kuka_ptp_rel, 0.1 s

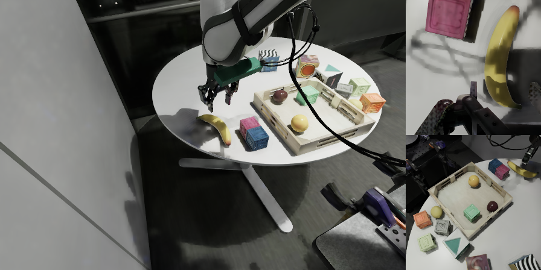R joints 20 43 3 -90 -2 132 21, 643 273 104, -1 1 -100, -9 100 1, 64. Camera 147 533 547, 65 -25 -72, -42 -90 -7

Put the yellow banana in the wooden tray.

PTP_REL {A1 0.09, A2 0.27, A3 -0.06, A4 0.05, A5 -0.05, A6 0.32, A7 0.17}
GRIP(64.3)
